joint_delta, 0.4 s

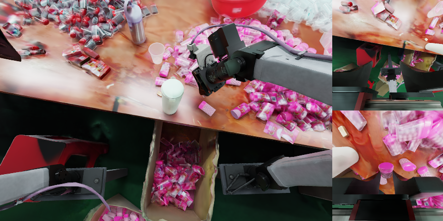R joints 24 97 63 -33 -6 -12, 317 -160 63, 31 26 -91, 61 -79 -2, 37. L joints 10 85 110 -87 6 10, 276 356 310, 48 -2 -88, -3 -100 1, 87. Camera 52 1 558, 34 -2 -94, -3 -100 1

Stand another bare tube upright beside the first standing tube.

R360331246752328399489
